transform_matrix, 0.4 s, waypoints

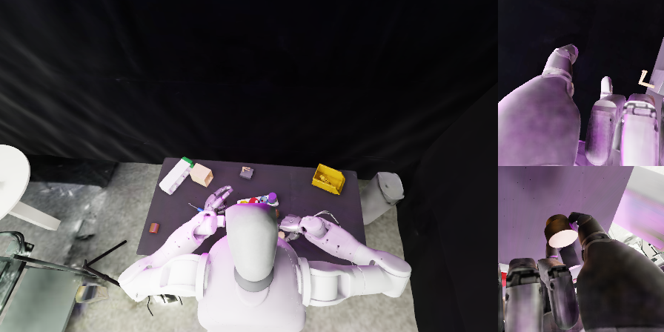R 246 -138 70, -17 20 -96, -76 -65 0, 35, tips -46 -74 199, -45 -121 200, -25 -78 97, -4 -80 91, 14 -84 82. L 415 120 227, 55 -82 16, 57 22 -79, 54, tips -48 71 195, -48 137 196, -22 83 95, -3 85 90, 15 90 78. Camera -93 -1 1357, 50 3 -87, 4 -100 -1
right matrix: 0.625 -0.762 -0.170 0.246 -0.734 -0.648 0.203 -0.138 -0.265 -0.003 -0.964 0.070; gripper: 0.035; thumb: -0.046 -0.074 0.199; index: -0.045 -0.121 0.200; middle: -0.025 -0.078 0.097; ring: -0.004 -0.080 0.091; little: 0.014 -0.084 0.082
left matrix: -0.617 0.568 0.546 0.415 -0.526 0.218 -0.822 0.120 -0.585 -0.794 0.164 0.227; gripper: 0.054; thumb: -0.048 0.071 0.195; index: -0.048 0.137 0.196; middle: -0.022 0.083 0.095; ring: -0.003 0.085 0.090; little: 0.015 0.090 0.078

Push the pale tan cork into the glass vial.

right matrix: 0.625 -0.763 -0.163 0.247 -0.738 -0.646 0.195 -0.139 -0.254 -0.002 -0.967 0.094; gripper: 0.021; little: 0.014 -0.085 0.082
left matrix: -0.621 0.561 0.547 0.415 -0.526 0.218 -0.822 0.120 -0.581 -0.798 0.160 0.227; gripper: 0.057; thumb: -0.048 0.072 0.195; index: -0.048 0.136 0.196
